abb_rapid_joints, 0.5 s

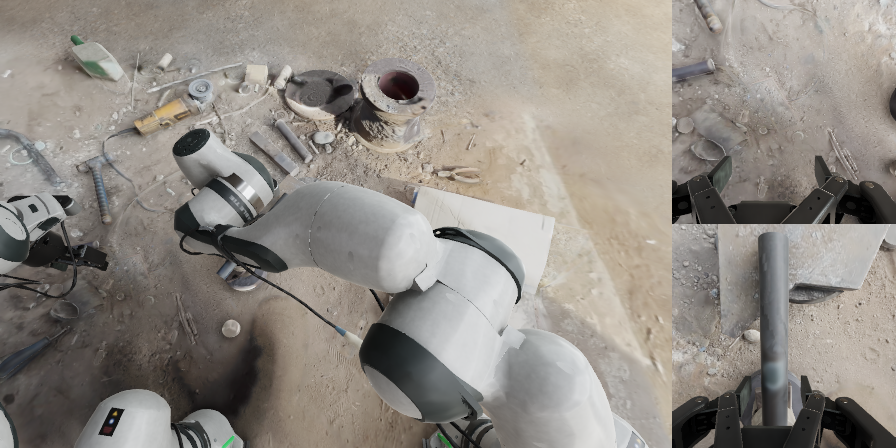R joints 40 43 11 -78 -10 115 86, 481 209 128, -5 -10 -99, -56 -82 11, 56. L joints 82 -11 -46 -143 -11 134 43, 370 569 200, 0 -1 -100, -1 -100 1, 88. Camera 150 3 893, 42 -1 -91, -1 -100 0
T_ROB_R: MoveAbsJ [39.6,43.4,11.1,-78.3,-9.8,114.6,86.3], vmax, fine, tool0;
T_ROB_R: g_MoveTo 56.5;
T_ROB_L: MoveAbsJ [81.6,-10.6,-46.2,-142.9,-10.6,134.5,43.0], vmax, fine, tool0;
T_ROB_L: g_MoveTo 88.5;

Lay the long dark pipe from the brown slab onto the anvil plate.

T_ROB_R: MoveAbsJ [39.6,36.8,11.5,-77.4,-8.2,108.3,85.8], vmax, fine, tool0;
T_ROB_R: g_MoveTo 89.0;
T_ROB_L: g_MoveTo 88.9;
